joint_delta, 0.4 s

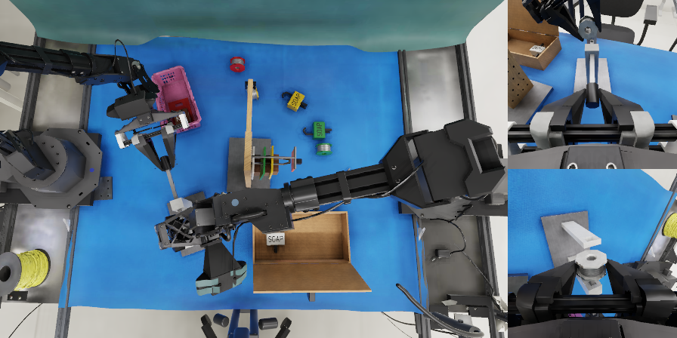R joints 13 32 -20 7 49 -100, -147 117 129, -18 44 -88, -29 83 47, 38. L joints 41 10 45 -63 80 147, 2 180 113, -88 -32 -34, -34 94 0, 18. Camera -132 -15 771, 19 0 -98, 2 -100 1

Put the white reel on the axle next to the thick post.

R506526482497497501489 L500500500500500500497
